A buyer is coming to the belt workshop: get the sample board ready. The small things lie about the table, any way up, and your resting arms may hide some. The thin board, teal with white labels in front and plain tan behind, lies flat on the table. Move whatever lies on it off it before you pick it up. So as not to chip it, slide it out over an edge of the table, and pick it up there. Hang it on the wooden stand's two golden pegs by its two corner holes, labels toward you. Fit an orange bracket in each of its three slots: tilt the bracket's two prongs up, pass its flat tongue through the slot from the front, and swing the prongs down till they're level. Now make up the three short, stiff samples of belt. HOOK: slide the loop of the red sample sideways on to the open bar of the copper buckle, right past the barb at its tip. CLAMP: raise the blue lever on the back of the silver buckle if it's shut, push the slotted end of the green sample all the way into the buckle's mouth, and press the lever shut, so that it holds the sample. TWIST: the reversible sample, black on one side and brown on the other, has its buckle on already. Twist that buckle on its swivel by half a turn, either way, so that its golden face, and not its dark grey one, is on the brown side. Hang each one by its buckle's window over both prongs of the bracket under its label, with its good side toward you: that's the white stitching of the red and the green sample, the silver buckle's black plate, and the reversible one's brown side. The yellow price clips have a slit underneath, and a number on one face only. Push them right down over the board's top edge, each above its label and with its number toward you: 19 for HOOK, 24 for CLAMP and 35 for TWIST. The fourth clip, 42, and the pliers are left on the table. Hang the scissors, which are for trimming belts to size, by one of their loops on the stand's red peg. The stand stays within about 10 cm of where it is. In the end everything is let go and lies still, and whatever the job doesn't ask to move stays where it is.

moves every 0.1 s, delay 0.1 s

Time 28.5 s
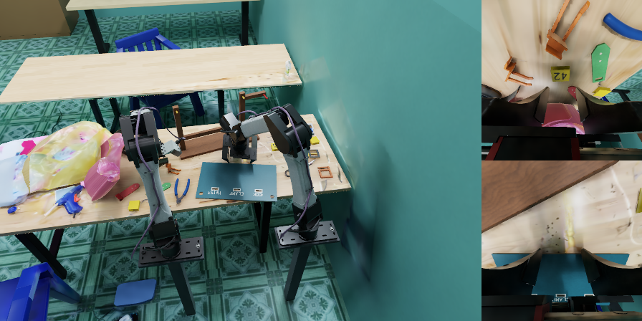C546 R502743482502586550600501494087 L411736461501600496533496406058

R496501456496501500500 L499487502504500501500
R497501455496500500500 L500492502
R498501454496500500500 L500498501
R499502460496500499500
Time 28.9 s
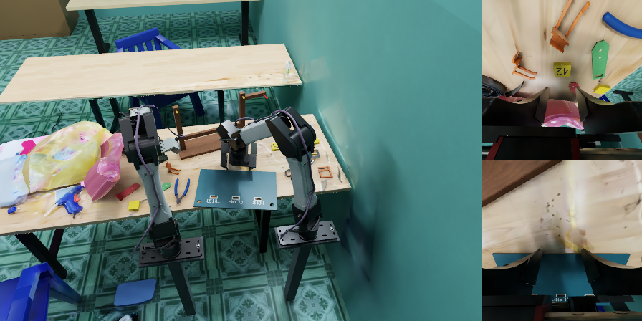C546 R501743472501586550600501495087 L410733462500600500533500406058

R500502466496500499500
R503502473494499498500
R507503475493499497500
R513494481491500495500
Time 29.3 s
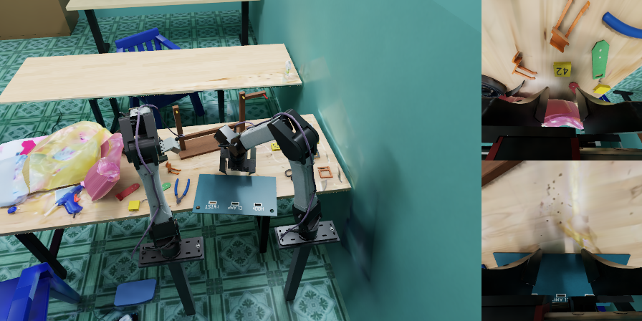C546 R500743466501586551600502495087 L410733462500600500533500406058

R519484484489501493500
R516466486491501494500
R509449491494500497500
R499446499499500501500
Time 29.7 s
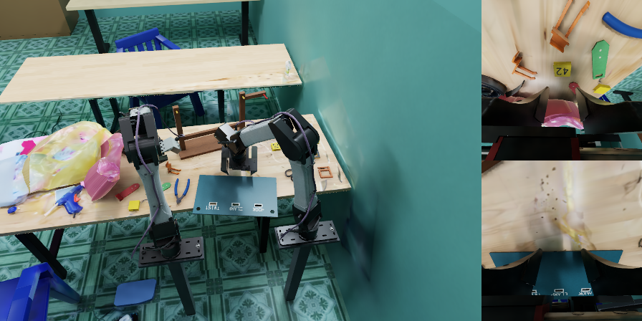C546 R502740465505589546600498494087 L410733462500600500533500406058

R493451505502500504500
R497469501
R502482496
R504487494
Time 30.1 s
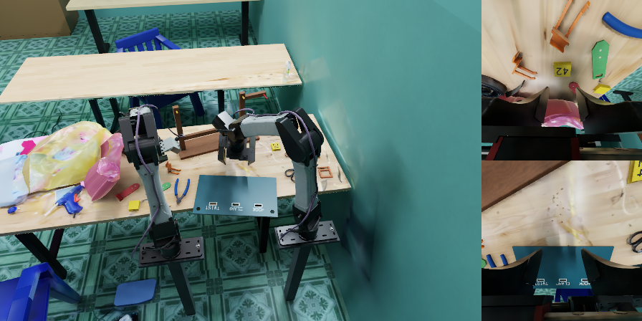C546 R499730467502588548600501494087 L410733462500600500533500406058

R503486495
R501486496
R501486497
R501486498
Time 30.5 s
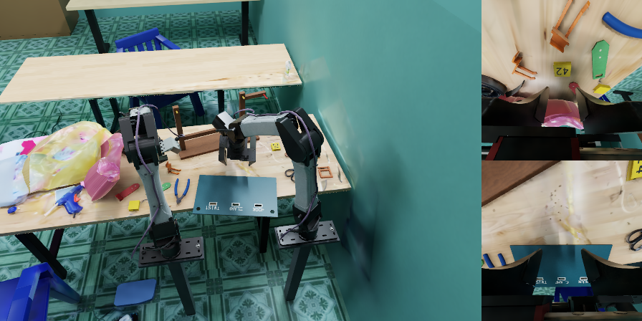C546 R500729466503588547600500495087 L410733462500600500533500406058

R501489498
R501494498
hold
hold
